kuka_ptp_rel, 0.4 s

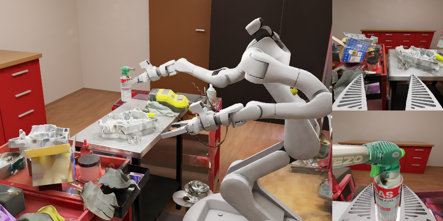R joints -15 -20 -6 -75 19 -41 5, 860 -309 174, 92 6 -38, 7 -100 0, 71. L joints 127 -4 -9 -163 -6 18 -7, 338 261 147, 93 0 -37, 0 -100 1, 119. Camera -211 1664 797, 35 -87 -34, -93 -37 0

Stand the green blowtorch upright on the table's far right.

R: PTP_REL {A1 -0.03, A2 -1.14, A3 1.15, A4 3.36, A5 -0.20, A6 2.69, A7 0.11}
R: GRIP(29.7)
